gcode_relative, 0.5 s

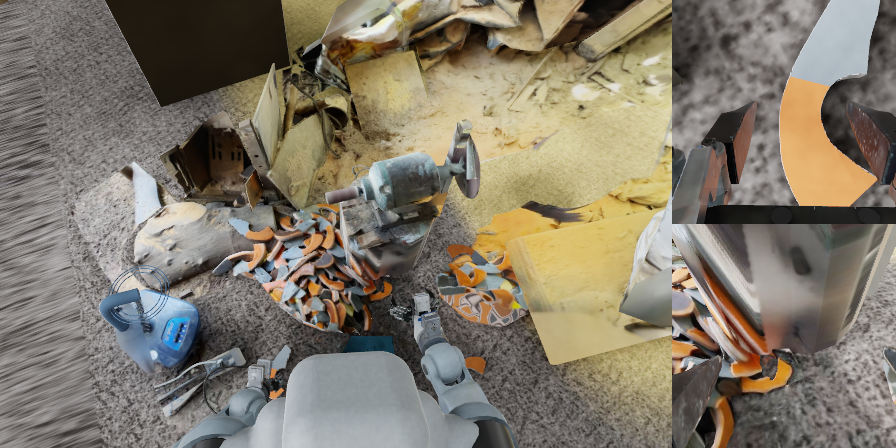R 427 -209 245, 81 11 -57, 14 -99 1, 101. L 246 236 34, 42 -5 -91, -13 -99 0, 58. Camera 0 11 1560, 45 -1 -89, -5 -100 -2

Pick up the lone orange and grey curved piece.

T2 G91 G1 X0.0 Y0.0 Z-11.9 A-0.1 B-0.1 C0.1 S12.4
